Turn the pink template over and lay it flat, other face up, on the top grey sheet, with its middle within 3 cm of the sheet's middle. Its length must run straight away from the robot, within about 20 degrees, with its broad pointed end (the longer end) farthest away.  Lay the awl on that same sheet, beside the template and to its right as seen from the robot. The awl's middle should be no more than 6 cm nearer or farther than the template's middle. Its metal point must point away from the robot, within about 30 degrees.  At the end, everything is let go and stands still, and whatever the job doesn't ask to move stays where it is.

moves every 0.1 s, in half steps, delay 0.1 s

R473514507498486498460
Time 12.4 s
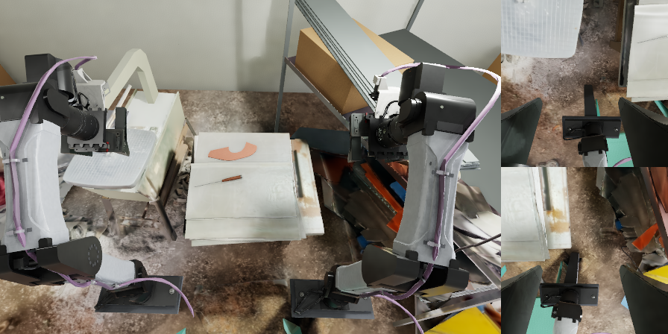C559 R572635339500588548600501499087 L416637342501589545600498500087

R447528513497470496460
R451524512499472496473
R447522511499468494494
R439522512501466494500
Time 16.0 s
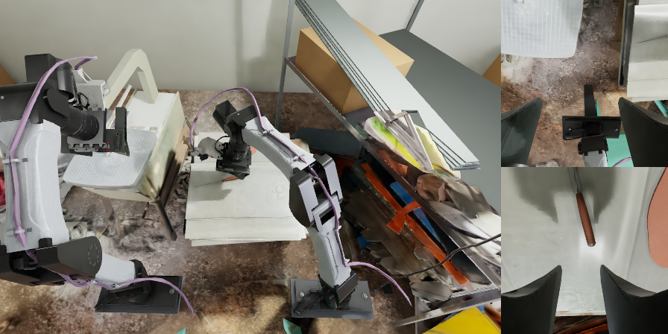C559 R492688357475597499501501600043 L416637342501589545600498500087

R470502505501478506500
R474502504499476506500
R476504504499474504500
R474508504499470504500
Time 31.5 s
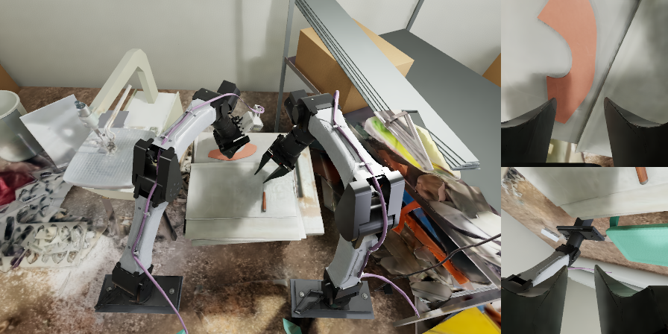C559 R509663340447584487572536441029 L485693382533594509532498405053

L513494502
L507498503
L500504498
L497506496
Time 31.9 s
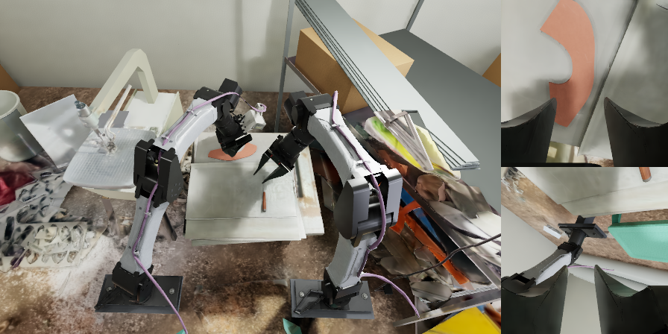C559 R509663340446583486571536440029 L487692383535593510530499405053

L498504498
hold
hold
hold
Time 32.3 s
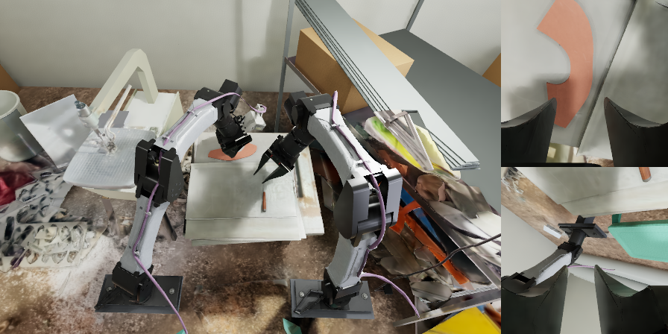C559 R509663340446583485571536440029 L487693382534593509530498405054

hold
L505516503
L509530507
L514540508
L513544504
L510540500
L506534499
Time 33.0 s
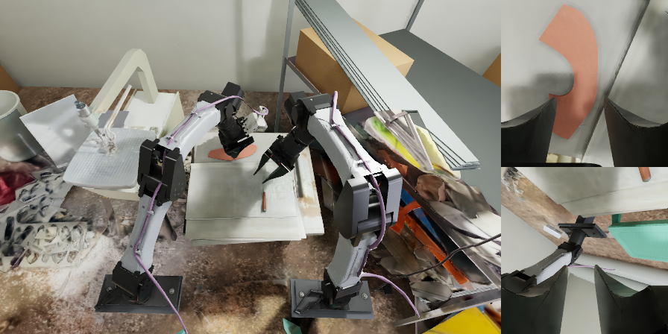C559 R509663340446583485571536440029 L489697384535593510529499404054

L504532497498500500500
L504534497
L503534493
L505536493494498503500
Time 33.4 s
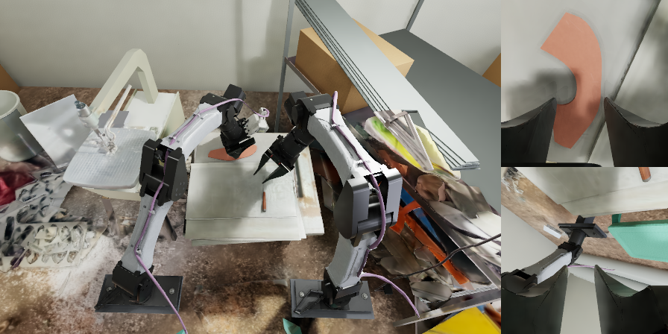C559 R509663340446583485571536440029 L490699385536593511529500404054

L503532491494498503500
L501526492
L499516496
L499512496
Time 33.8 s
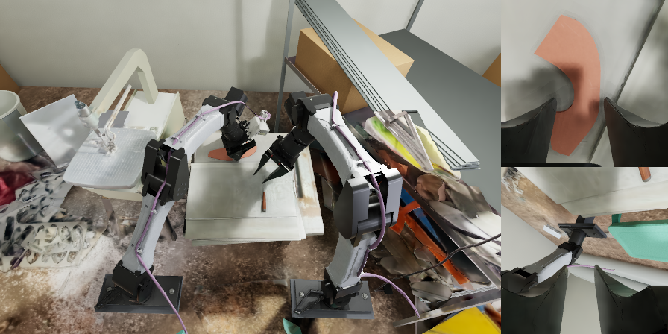C559 R509663340446583485571536440029 L491702385535593509529499404054

L499512496
L499512496
L499514494
L497510494
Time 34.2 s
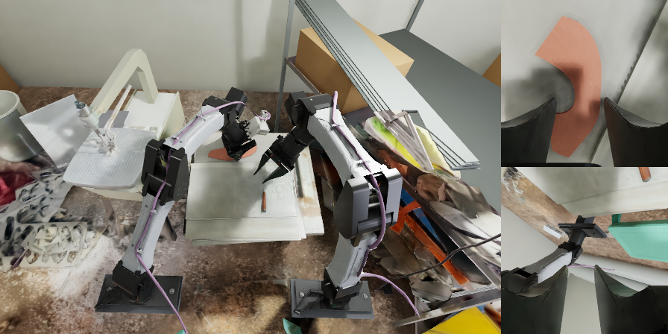C559 R509663340446583485571536440029 L491702385535593510529499404054

L497508494
L497508494
L497510494498500502460
L497512494498500502460
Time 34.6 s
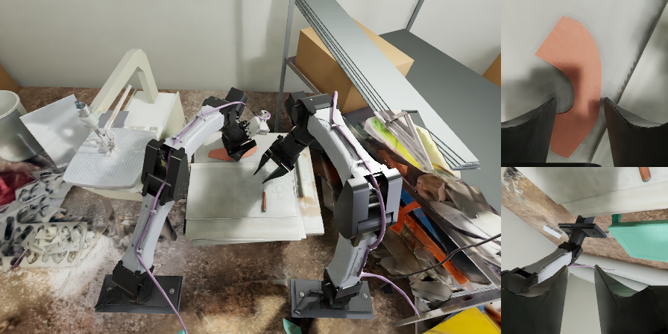C559 R509663340446583485571536440029 L491702385536593510530499405038

L495512493496500503463
L495512493496500503472
L495512493496500503472
L495512493496500503471
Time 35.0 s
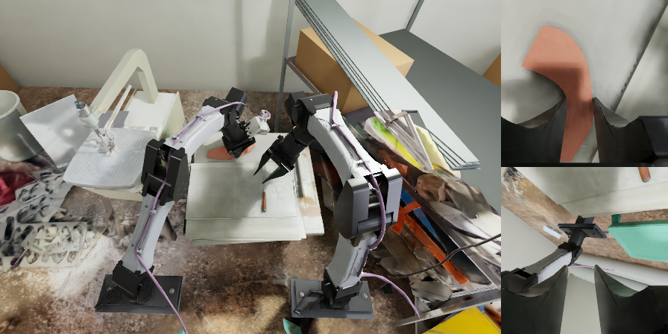C559 R509663340446583485571536440029 L491702385536593511530499405029

L495512493
L495512493
L495512493
L495512493
R499496504497504505540 L495482493
R497494507491508510540 L492452491
R495492507490510512539 L497442496
R491490508488510514519 L506418513512502490490
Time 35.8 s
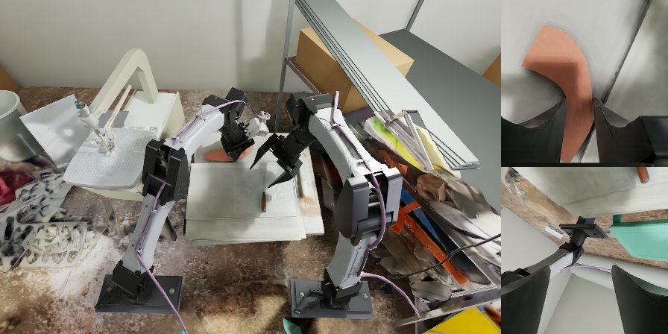C559 R509664341445582485570535438072 L490700382533594506530495405029

R489486508487510516510 L508404509515502481490
R489484508487510518500 L504388501514502475490
R488480512487512520500 L501362494519504466490
R486476513488512522500 L500344490524504461490
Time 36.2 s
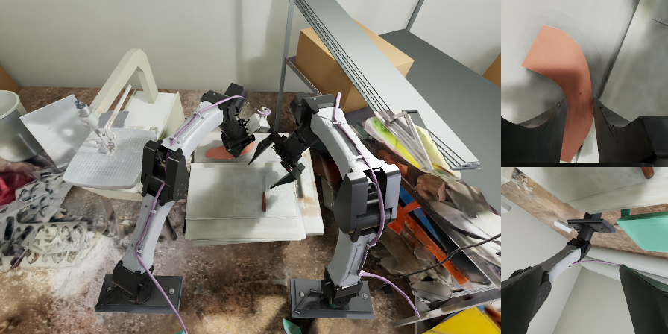C559 R510664342440578483564534431086 L492693381539592507529495404029

R486478511487510520500 L497350492524504461490
R484478513485512521500 L489358486524504459490
R482474515486512523500 L488370480523504458490
R484474515489510520500 L488392476518504464490
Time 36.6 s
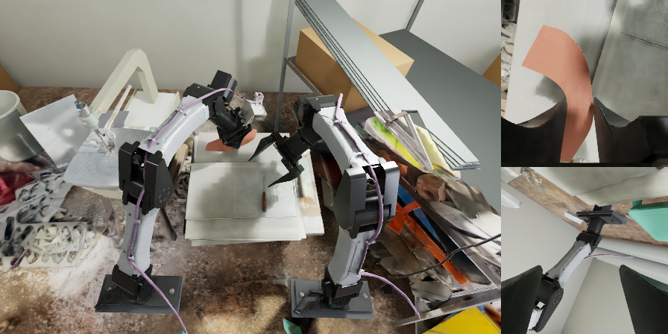C559 R509663343433572481557533425086 L492677379555582515527499404029

R484472515488512522500 L489386469520506460490
R483468519486512525500 L490384463521506456490
R485470517489510520500 L488402467516504465490
R483470517487510520500 L487398462518504460490
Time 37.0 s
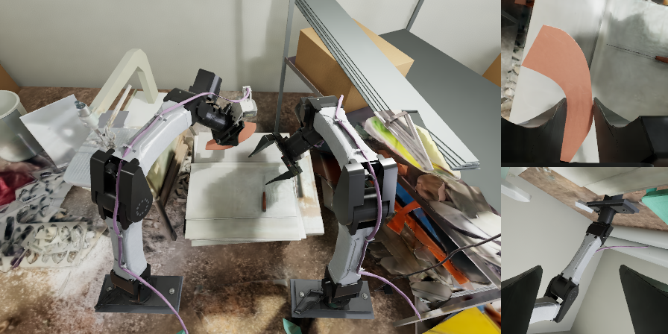C559 R508663345428566478551529419086 L491667375569570520525503403029

R479464520488512524500 L488400455519504456490
R478460524486514527500 L482402440518504452490
R476460526484514527500 L481396434520506450490
R476460524482514527500 L483404426520508448490
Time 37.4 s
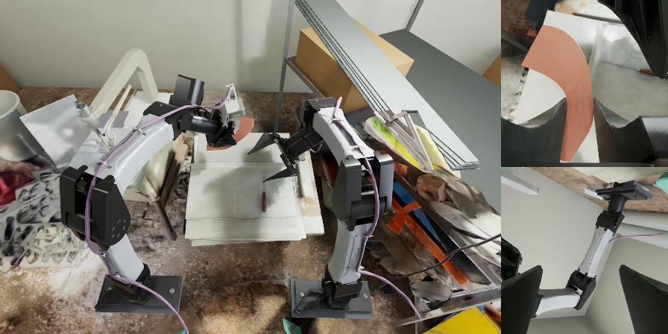C559 R506661346422558477544525414086 L491658369582551526525509403029

R474458525482514527500 L483414424516508449490
R471454523483514529500 L482430420512508451490
R471456521483512529500 L480438420510508452490
R468458518480512528500 L480446418508508454490
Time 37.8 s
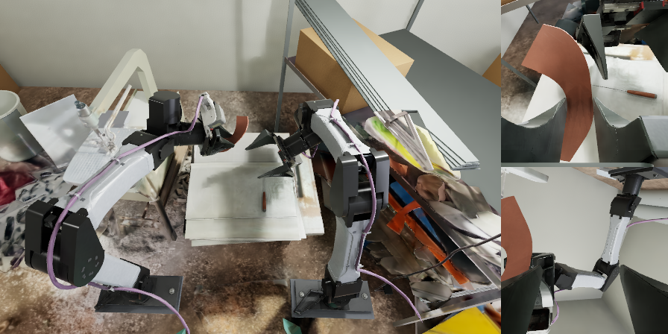C559 R503659348416549476537519409086 L490650360592526528524515404029

R466462514480510528500 L478454420504508455490
R473466511486508523500 L482466442499506470490
R470472503483506521500 L481476450493506473490
R470478501483504521500 L483472458501504471490
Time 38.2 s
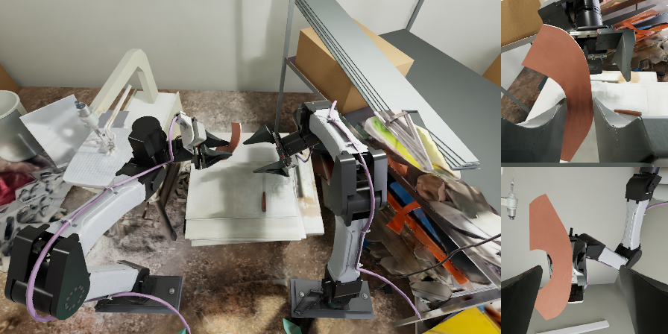C559 R501656350411538477530513406086 L489645350597501524524518405029

R467478499481504519500 L481474459502502473490
R473478498487502516500 L483478470495500483490
R475478496488502514500 L482478479495500485490
R473478496492502514500 L483472485503498483490
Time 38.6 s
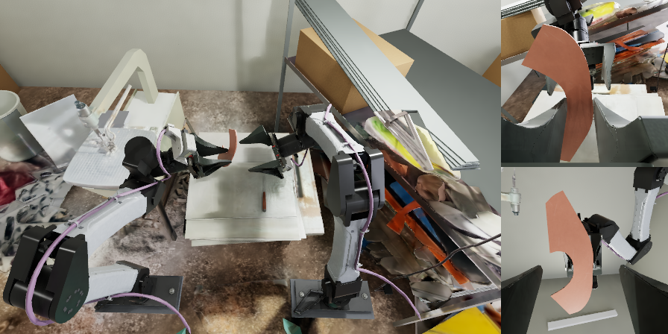C559 R498656350408532477528508404086 L488644344597490521523517404029

R472478493492502512500 L483476485503498483490
R472470489492500512500 L484484489500498486490
R474462488494500511500 L485490492498496486490
R474458488498500513500 L485492494498496486490
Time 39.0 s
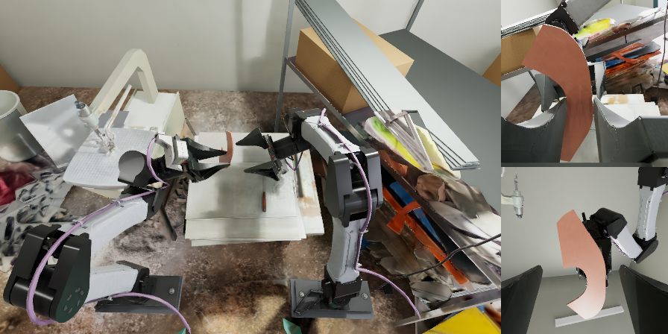C559 R495658351408531476526504404086 L488642340597481518522520405029

R479456485500500512500 L486492500496494489490
R485452484500500510500 L487490508495494493490
R491450485502498512500 L488486512497492494490
R492452487506498511500 L488484514501492496490
